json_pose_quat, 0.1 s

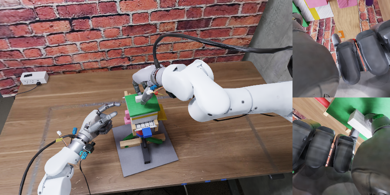R 496 14 327, 1 0 -100, -100 -7 -2, 12, tips -52 -155 227, -51 -173 227, -26 -147 133, -5 -150 127, 11 -158 120. L 512 106 251, -8 -97 24, 88 -19 -44, 58, tips -80 135 218, -79 204 218, -34 149 119, -14 153 120, 4 157 115. Camera 41 66 873, 64 -10 -76, -15 -99 0
{"right": {"position": [0.496, 0.014, 0.327], "rotation": [0.007, -0.732, 0.681, -0.004], "gripper": 0.012, "thumb": [-0.052, -0.155, 0.227], "index": [-0.051, -0.173, 0.227], "middle": [-0.026, -0.147, 0.133], "ring": [-0.005, -0.150, 0.127], "little": [0.011, -0.158, 0.120]}, "left": {"position": [0.512, 0.106, 0.251], "rotation": [0.381, 0.342, 0.511, -0.690], "gripper": 0.058, "thumb": [-0.080, 0.135, 0.218], "index": [-0.079, 0.204, 0.218], "middle": [-0.034, 0.149, 0.119], "ring": [-0.014, 0.153, 0.120], "little": [0.004, 0.157, 0.115]}}

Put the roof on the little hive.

{"right": {"position": [0.495, 0.014, 0.323], "rotation": [0.007, -0.732, 0.681, -0.005], "gripper": 0.000, "middle": [-0.026, -0.147, 0.132]}, "left": {"rotation": [0.382, 0.342, 0.510, -0.691], "gripper": 0.060, "thumb": [-0.080, 0.136, 0.218], "middle": [-0.034, 0.149, 0.120]}}
